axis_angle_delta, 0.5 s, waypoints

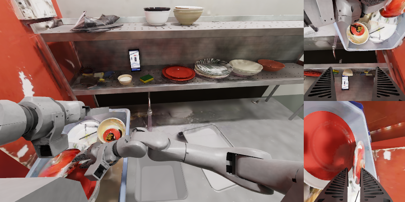R 147 351 296, 5 84 -55, 20 53 82, 35. L 240 261 529, 78 -3 -62, 1 100 -3, 119. Base. Head 0 39. Camera -105 24 852, 78 0 -63, 0 -100 0

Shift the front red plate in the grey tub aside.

right position: -0.1 1.3 -0.8; rotation: -0.18 0.98 0.01 0.1; gripper: 3.6
left position: 0.0 0.0 0.0; gripper: 12.0
base: 0.0 0.0 0.0
